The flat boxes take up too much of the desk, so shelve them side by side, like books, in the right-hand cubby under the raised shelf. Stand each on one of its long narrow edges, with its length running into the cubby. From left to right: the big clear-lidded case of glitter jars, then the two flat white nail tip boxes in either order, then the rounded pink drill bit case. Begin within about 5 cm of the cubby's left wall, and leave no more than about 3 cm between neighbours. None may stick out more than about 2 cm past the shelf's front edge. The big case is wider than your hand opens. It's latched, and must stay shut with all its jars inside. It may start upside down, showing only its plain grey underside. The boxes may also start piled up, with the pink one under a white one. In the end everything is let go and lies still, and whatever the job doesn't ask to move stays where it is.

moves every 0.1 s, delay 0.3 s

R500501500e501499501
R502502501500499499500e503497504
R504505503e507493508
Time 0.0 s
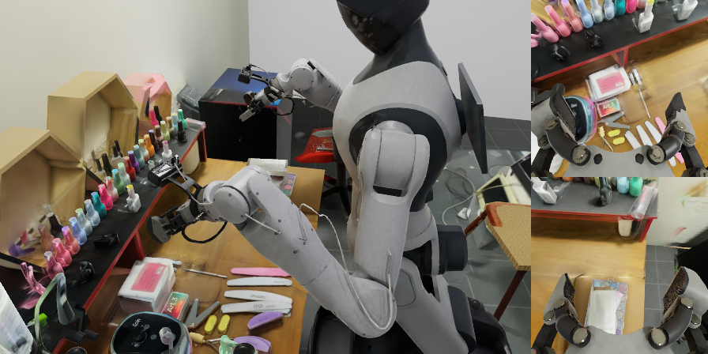C536 R478659563418557508510500600121e588669581 L444652423429557542553503585121e546665372

R505507506501498498500e511489512
R508510507501497496500e513485516
R510510510502498495500e516480519
R511511512502498494500e517475521
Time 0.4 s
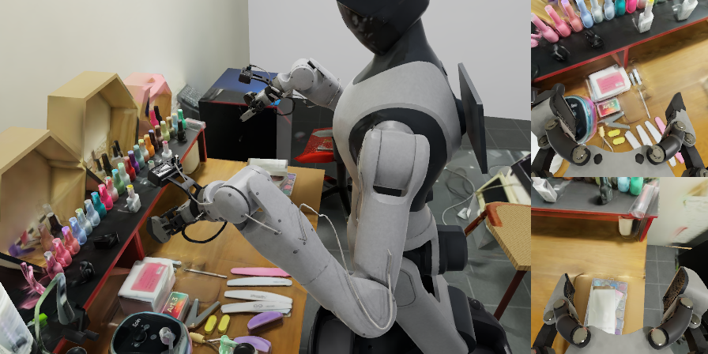C536 R479660563419558506508500600121e590667584 L444652423429557542553503585121e546665372

R513511511501497494500e519471523
R514511512501497494500e521466523
R516511512501497493500e520460523
R517510511501498492500e517455522
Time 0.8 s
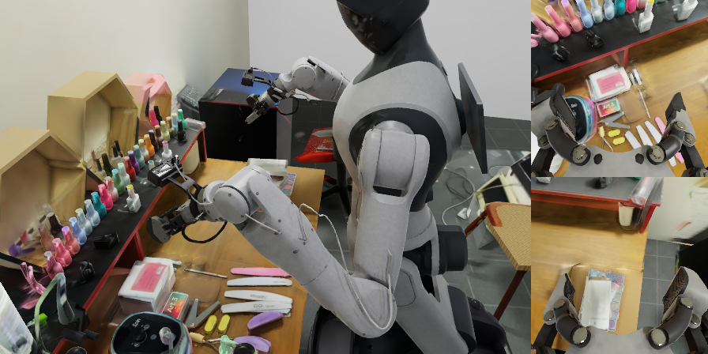C536 R483664566423564502503500600121e596658592 L444652423429557542553503585121e546665372

R517509510501498491500e514450520
R516507508501498491500e511446518
R515505507501498491500e507443514
R515504504501499491500e503440511
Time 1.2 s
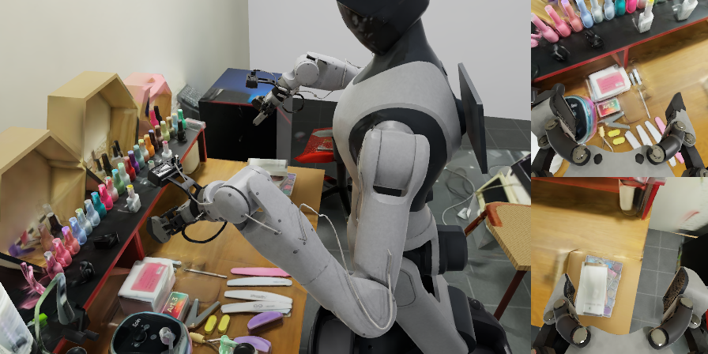C536 R489667568430571497498502600121e603641600 L444652423429557542553503585121e546665372

R514503502501499490500e498439507
R513503498501500490500e493437502
R511504495501500490500e487438498
R510504493501501490500e483441493
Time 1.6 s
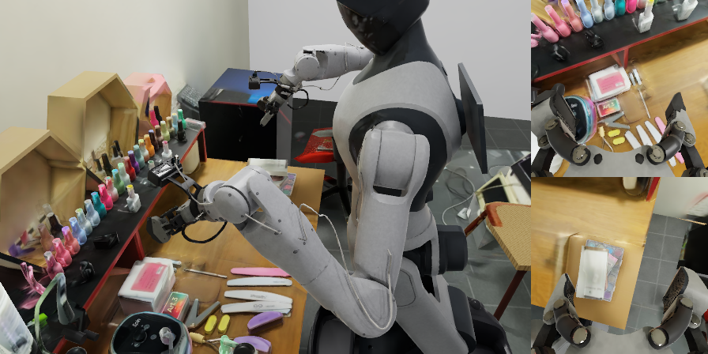C536 R495668568439579494496504600121e604618604 L444652423429557542553503585121e546665372

R508504491501501491500e478443489
R507505489502501491500e474447485
R506507488502502491500e471451481
R505508486502502491500e468456478
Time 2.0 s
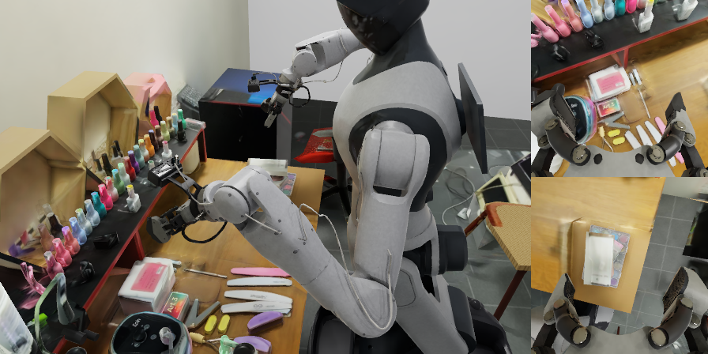C536 R499670563450586493499507600121e598596602 L444652423429557542553503585121e546665372

R505509485503502491500e467462476
R504510485503502492500e467467475
R505511485503502493500e469472474
R505512486504502494500e470477475
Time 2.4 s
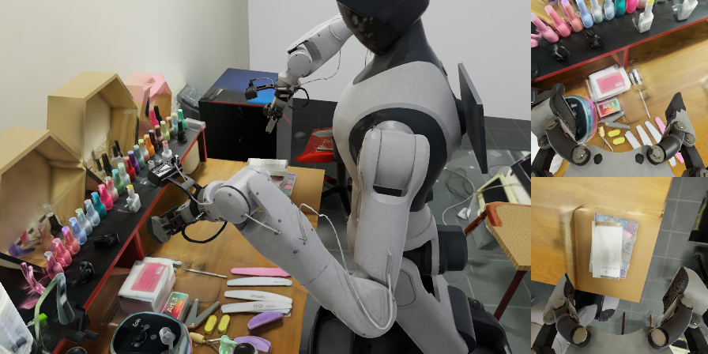C536 R501672557461592495503507600121e587578594 L444652423429557542553503585121e546665372

R505512486504502494500e472482476
R506512487503501495500e475486478
R504510490502501496500e480489480
R504508492502501496500e484492484
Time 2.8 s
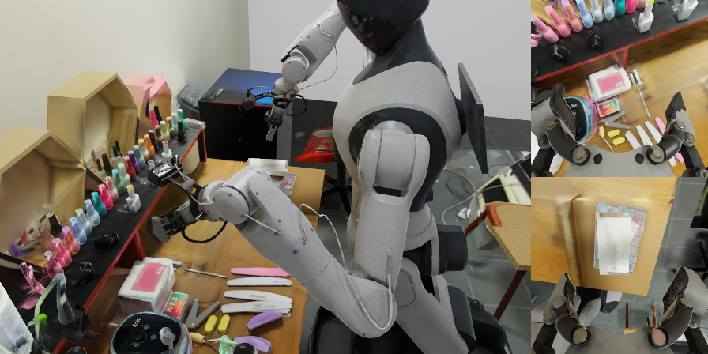C536 R503677550469595499508503600121e576568585 L444652423429557542553503585121e546665372

R503506494502501497500e488495488
R501504497e493497493
Re497499497
hold
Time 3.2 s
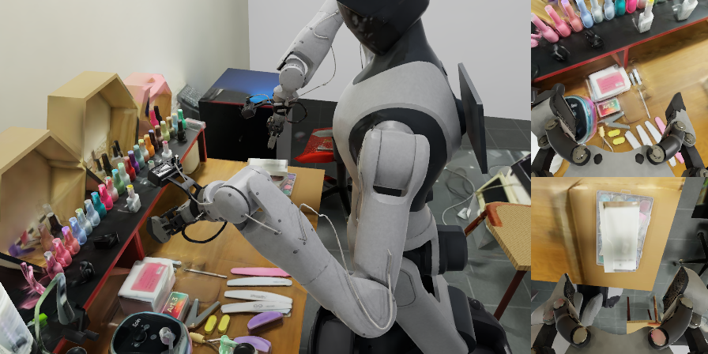C536 R505680547474596502510501599121e569565579 L444652423429557542553503585121e546665372

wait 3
L500502502e501500500
L501507509501501500500e504501499
L502515519503502500500e509502499
L505523527505504500500e514502498
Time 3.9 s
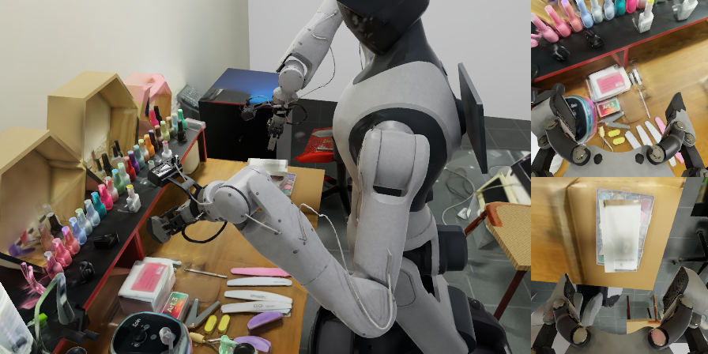C536 R505680546474597503510500599121e568564578 L444652423429557542553504585121e547665372

L510530534506504500500e519503498
L515535539507504500500e522503498
L520538544509505500500e524502498
L526539544510504499500e526500497
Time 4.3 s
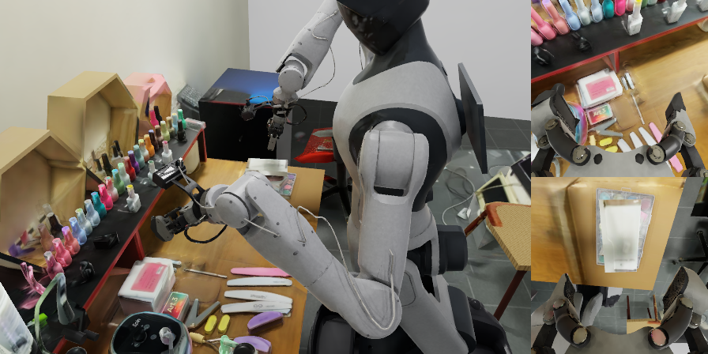C536 R505680546474597503510500599121e568564578 L445659433430553548556499583121e551665371

L532539543511504498500e527499497
L537536542511504499500e528498497
L540532539512502499500e528497497
L543527535512501498500e528495497
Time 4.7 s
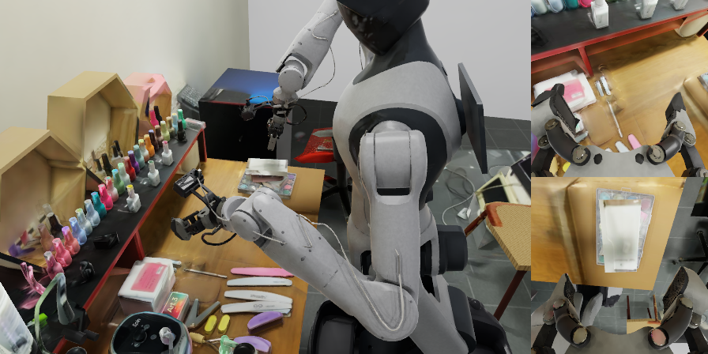C536 R505680546474597503510500599121e568564578 L454672450432544559560487579121e561666370

L543523530511500498500e526494498
L541517525511500498500e524494498
L538512520510500498500e521493498
L531508514508499498500e517494498
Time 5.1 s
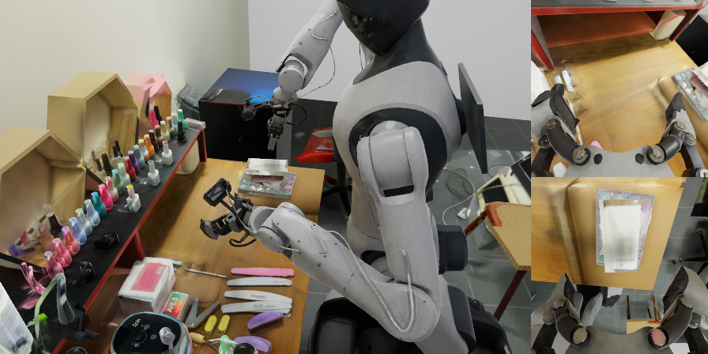C536 R505680546474597503510500599121e568564578 L469682464432533566561474575121e571664368

L523506511506499499500e512496499
L514503506503499499500e507498500
L506502503e503499500
L502500501
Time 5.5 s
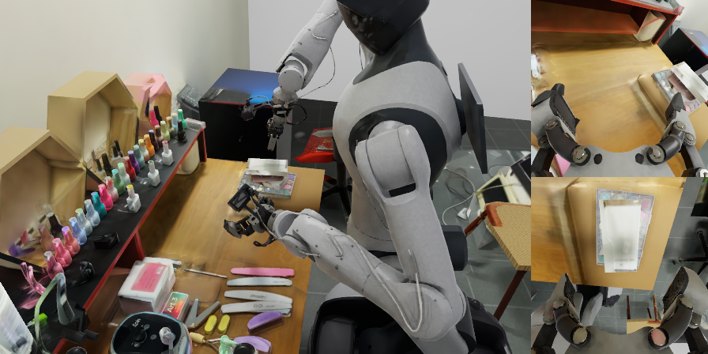C536 R505680546474597503510500599121e568564578 L482685470432525569560464572121e578662368

hold
hold
hold
R495514500500500500480 L500500500500500500460
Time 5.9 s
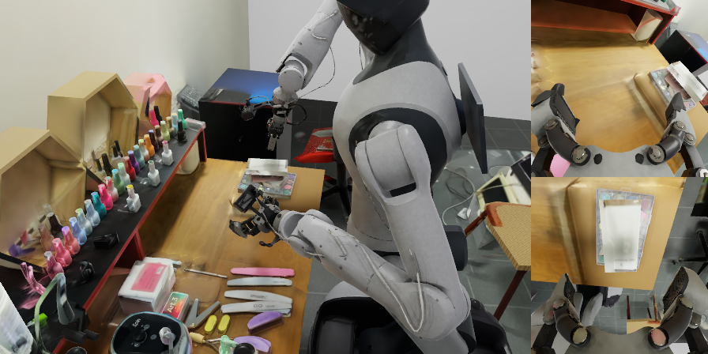C536 R505680546474597503510500599121e566565578 L483686470432526569559463572121e579661368

R489527500500499500480 L500500500500500500460
R491530500500499499487 L500500500500500500460
R491531500 L500500500500500500466
R490534500 L500500500500500500478
R494528500 L500500500500500500491
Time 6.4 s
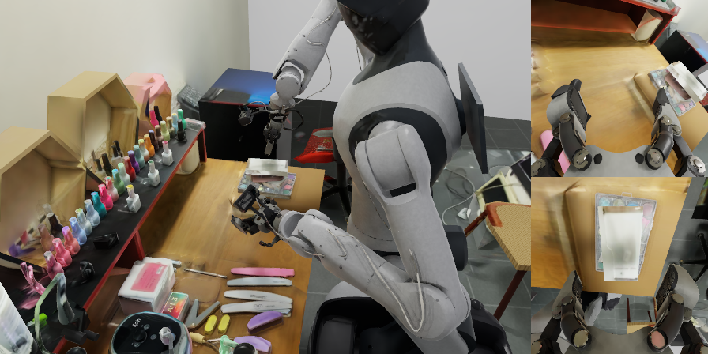C536 R501688547474596503510500600102e560569578 L483686470432526569559463572077e579661368

R498522500
R498520499
R500521499
R501521499
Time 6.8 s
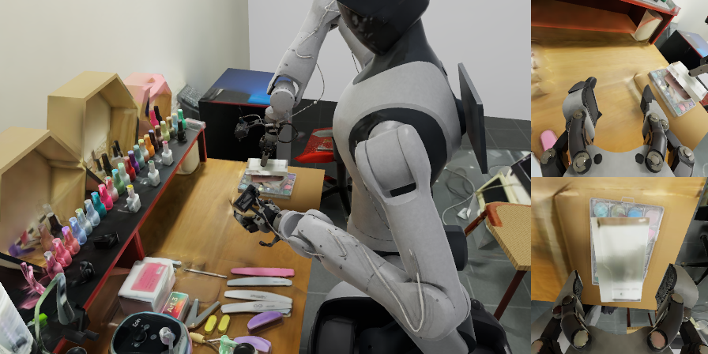C536 R498699547474596503510500600102e552575578 L483686470432526569559463572056e579661368

R501513500500500500460
R501505500500500500460
R499486498499500501460
R497470495498501501460
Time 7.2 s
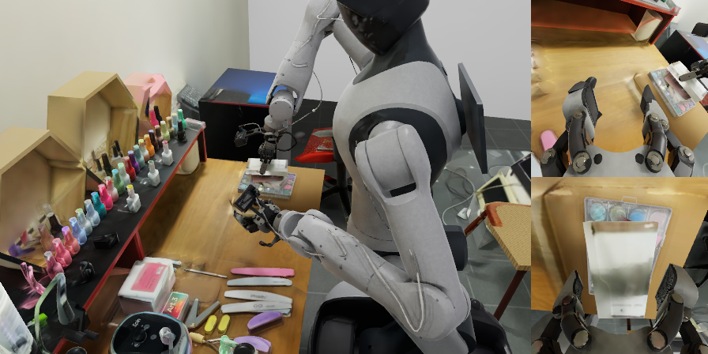C536 R498706547474596502510500600089e548579578 L483686470432526569559463572056e579661368

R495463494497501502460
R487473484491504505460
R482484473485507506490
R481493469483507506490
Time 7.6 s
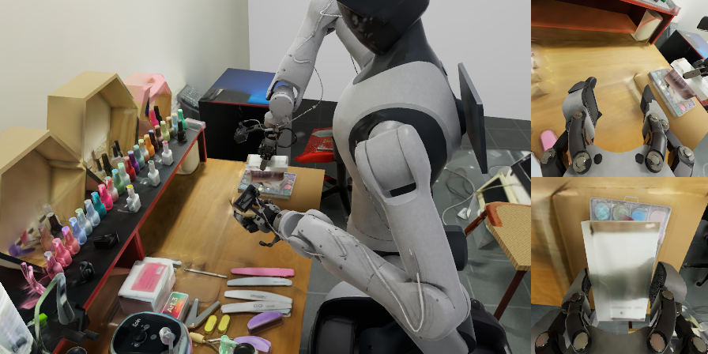C536 R497698545473596501510502599081e551577579 L483686470432526569559463572056e579661368

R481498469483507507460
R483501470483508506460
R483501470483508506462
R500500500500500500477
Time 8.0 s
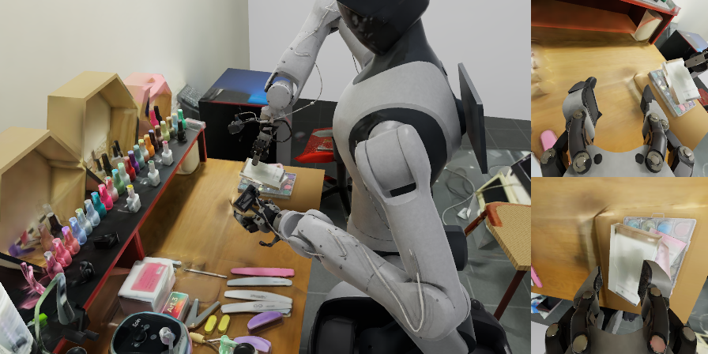C536 R489693533463591482518526595037e554579583 L483686470432526569559463572056e579661368

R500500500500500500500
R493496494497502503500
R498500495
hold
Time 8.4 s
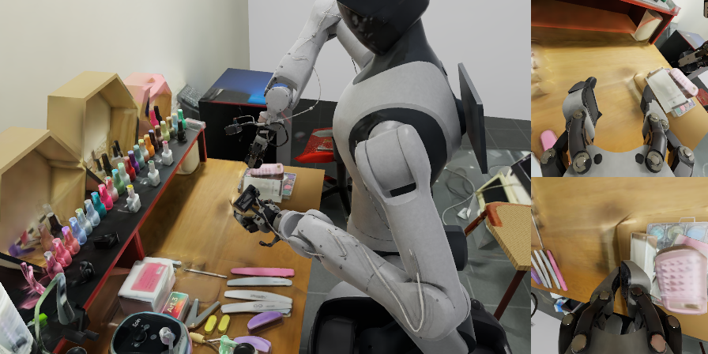C536 R485693528458587475522536591000e553584586 L483686470432526569559463572056e579661368

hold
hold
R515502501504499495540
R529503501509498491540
